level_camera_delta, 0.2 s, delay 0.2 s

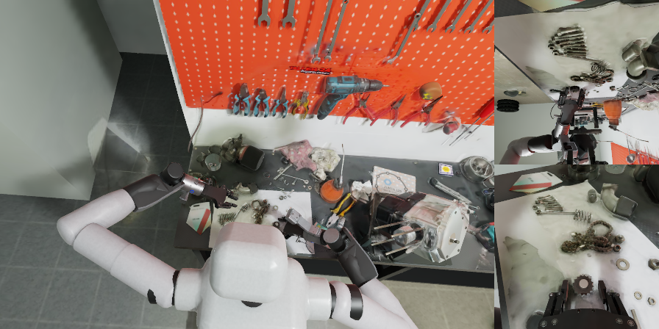R 150 1192 402, -69 60 40, 50 0 86, 45. L -35 1030 440, 85 51 -14, 16 0 99, 22. Camera 1207, 1 86 51, 100 -1 0

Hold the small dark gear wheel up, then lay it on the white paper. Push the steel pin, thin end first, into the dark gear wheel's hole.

R503448498500500500501 L500500500500500500501
